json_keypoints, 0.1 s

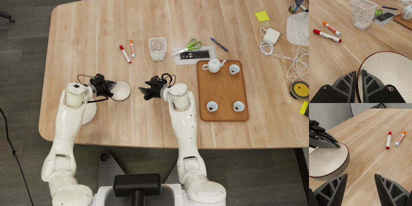R 547 -8 147, 49 67 -56, 71 -68 -18, 41. L 583 151 118, 52 -58 -63, -66 -74 13, 9. Camera 32 -44 1266, 36 -1 -93, -4 -100 0
{"right": {"points": [488.1, -88.1, 214.2, 525.4, 12.5, 152.5, 568.8, -28.8, 141.4]}, "left": {"points": [521.2, 220.6, 194.1, 573.7, 140.6, 120.3, 592.9, 161.8, 116.6]}}

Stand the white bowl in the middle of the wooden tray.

{"right": {"points": [502.3, -75.6, 222.6, 540.0, 22.8, 157.8, 582.2, -18.5, 147.3]}, "left": {"points": [527.6, 202.1, 197.6, 582.4, 124.0, 124.1, 595.9, 138.5, 121.5]}}
